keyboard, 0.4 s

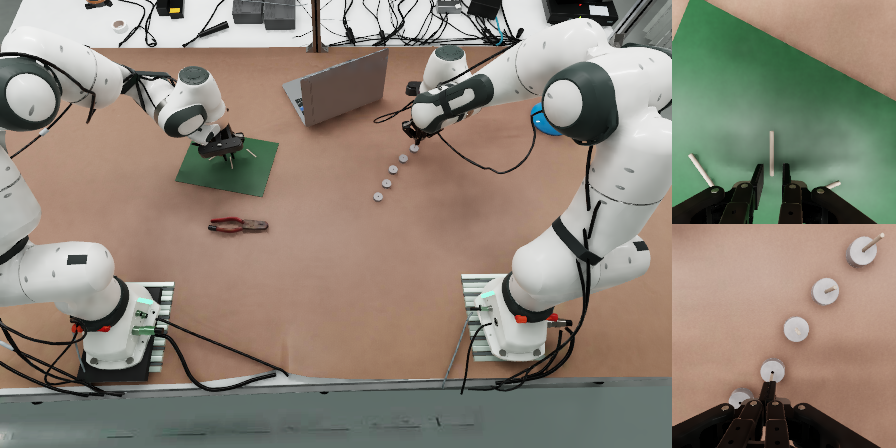R 283 1017 746, 0 100 0, 100 0 1, 3. L -330 1055 707, 1 100 0, -96 0 -26, 22. Camera 1076, 2 91 40, 100 -2 0

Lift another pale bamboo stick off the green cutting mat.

R> f2 x3 L> f2 x1
